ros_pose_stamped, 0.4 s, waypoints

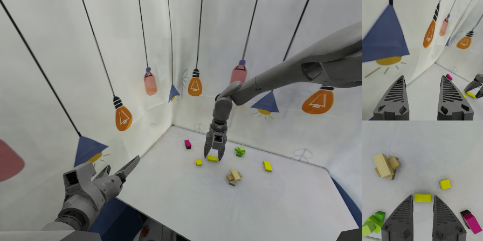R 366 -156 25, -1 1 -100, 25 97 1, 69. L 213 256 171, 93 -1 -38, 11 -95 30, 119. Base. Camera -117 24 588, 84 0 -55, -1 -100 -1
right_pose: {position: {x: 0.3656, y: -0.1561, z: 0.0249}, orientation: {x: -0.127, y: -0.992, z: -0.004, w: 0.003}}
right_gripper: {position: 0.0692}
left_pose: {position: {x: 0.2131, y: 0.2560, z: 0.1711}, orientation: {x: 0.819, y: 0.133, z: 0.551, w: 0.095}}
left_gripper: {position: 0.1192}
base: {forward: 0.0000, left: 0.0000, turn_left: 0.000}

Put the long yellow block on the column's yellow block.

right_pose: {position: {x: 0.3661, y: -0.1566, z: 0.0212}, orientation: {x: -0.126, y: -0.992, z: -0.003, w: 0.002}}
right_gripper: {position: 0.0407}
left_pose: {position: {x: 0.2133, y: 0.2561, z: 0.1709}, orientation: {x: 0.819, y: 0.133, z: 0.551, w: 0.095}}
base: {forward: -0.0002, left: -0.0002, turn_left: 0.000}
